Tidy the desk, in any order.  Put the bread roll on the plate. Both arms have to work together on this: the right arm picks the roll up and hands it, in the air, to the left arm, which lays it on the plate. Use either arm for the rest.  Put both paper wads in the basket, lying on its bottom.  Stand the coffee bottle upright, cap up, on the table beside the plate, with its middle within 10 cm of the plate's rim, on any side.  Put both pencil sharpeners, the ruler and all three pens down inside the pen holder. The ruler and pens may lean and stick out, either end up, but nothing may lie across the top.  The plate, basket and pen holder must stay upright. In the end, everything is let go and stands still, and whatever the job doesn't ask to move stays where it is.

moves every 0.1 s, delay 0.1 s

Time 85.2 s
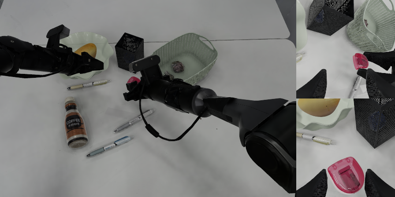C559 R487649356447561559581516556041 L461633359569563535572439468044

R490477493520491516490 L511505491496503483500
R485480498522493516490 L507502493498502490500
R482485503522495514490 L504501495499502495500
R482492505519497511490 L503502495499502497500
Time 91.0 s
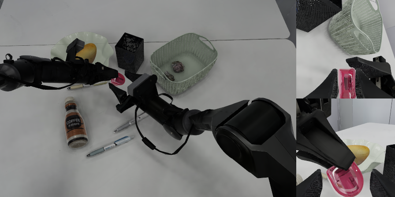C559 R475642355427507568568504573053 L472641358580551531559426469018

L499497502
L499497502
L499498502
L499498502
R511500492499501499500 L495489507502503504490
R521499483498501498500 L492480512504506508490
R528498480493503492500 L497476520507508513490
R529495483490505487500 L503475525508509516490
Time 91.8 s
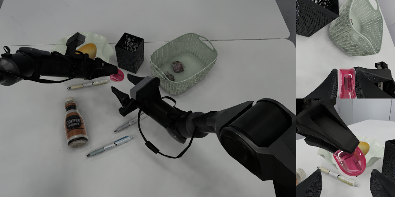C559 R478642352427511567568505573054 L472638361578555530562431464018

R528495489488506482500 L507477529509508518490
R528498491486507480500 L511483528508506519490
R529501491484507480500 L512488528508503520490
R530502490483507481500 L511489529509500520490
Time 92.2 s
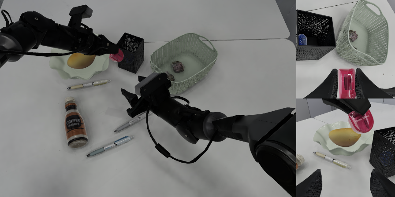C559 R486638348435532569573501569054 L473627372569565532571450450018

R530503490482507481500 L511495531509497520490
R529501490482507482500 L510500533509494520490
R528498491482507483500 L510512534508492520490
R526496491483506485500 L509519533507490519490
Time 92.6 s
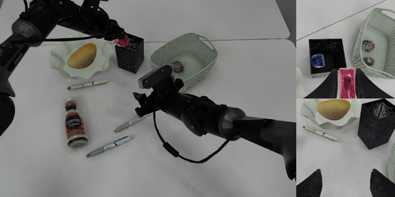C559 R495639344449558564578499563054 L477624382552574542581474447018

R519497493487504490500 L506519524504492513490
R518497495489504492500 L505518520504492510490
R516497497490503492500 L504516519505493508490
R515496497490503493500 L505514518506493508490
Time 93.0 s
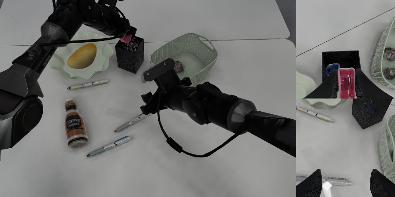C559 R501638341460573555580499560054 L480629390536579551588491453018

R513496497492503494500 L506512516506494507490
R510497498494502496500 L505508513505496504490
R510497498494502497500 L503504509503497502490
R510496499494503497500 L502502506
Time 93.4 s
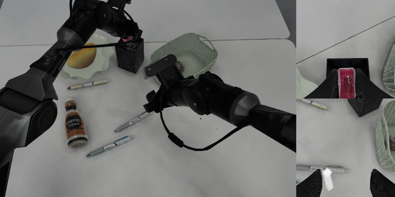C559 R504637340466580549581499558054 L481633394527578556591500458018

R511496498493503496500 L502502503
R511495498493503496500 L502503501
R511496497492503496500 L502504501
R510497498493502497500 L502504501
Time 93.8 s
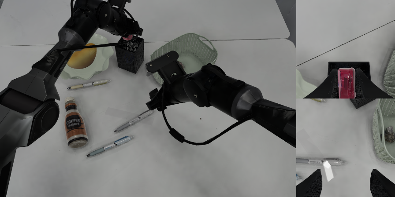C559 R506636339471585544582499557054 L481632395526578557591500459018

R506499499496502498500 L502503501
R504500500 L501502501
R502501501 L501500501
R502501501
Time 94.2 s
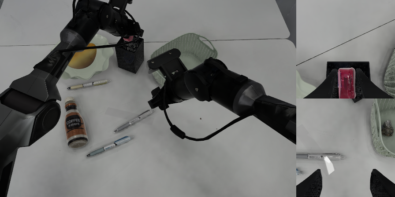C559 R508635338473587540583500555054 L481633395526578557591500459018

R502500501
R502500501
R502500501
hold
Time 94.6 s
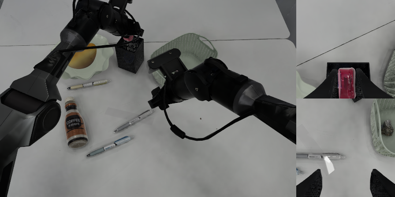C559 R508635338473587540583500555054 L481633396526578557591500459018

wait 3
L500503500
L500506500
L500509500
L501510501
L501509502500501500490
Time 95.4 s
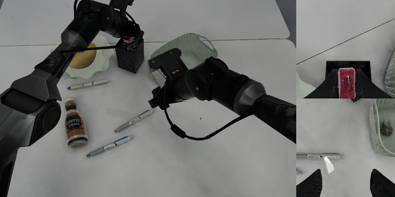C559 R508635338473587540584500555054 L481635395525578557591500459018

L501507502
L501509502
L501509502500500500490
L501509502
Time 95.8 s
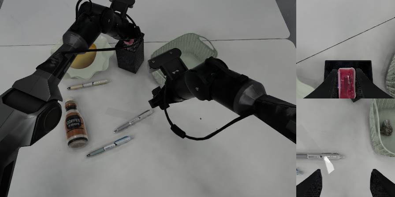C559 R508635338473587540584500555054 L481637396525578557591500459018

L501510502
L501510502
L501510502500501500490
L501510502
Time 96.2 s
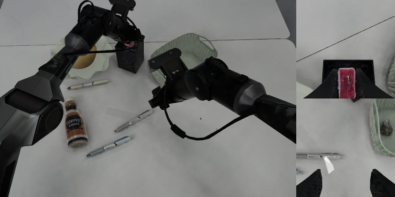C559 R508635338473587540584500555054 L482640396525579556591500459018

L501511501
L501511501499500500490
L501512501
L501512502
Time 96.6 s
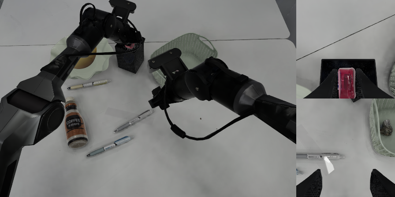C559 R508635338473587540584500555054 L482643396525579555591500459018

L501507502
L501506502
L502506502500501500490
L501508502
